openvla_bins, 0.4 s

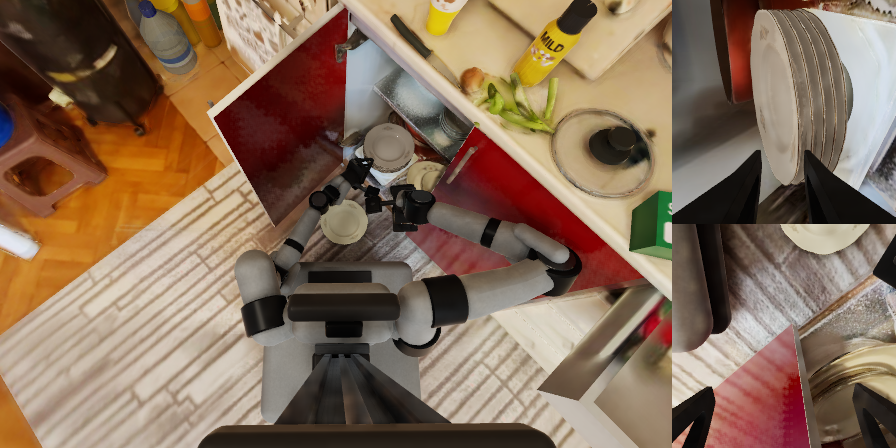R 189 -27 1080, 0 29 96, -2 -96 29, 89. L 116 -210 1263, 67 -54 51, -23 50 83, 27. Camera 1354, 0 -29 -96

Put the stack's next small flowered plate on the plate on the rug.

128 128 128 128 128 128 253 128 128 128 128 128 128 81
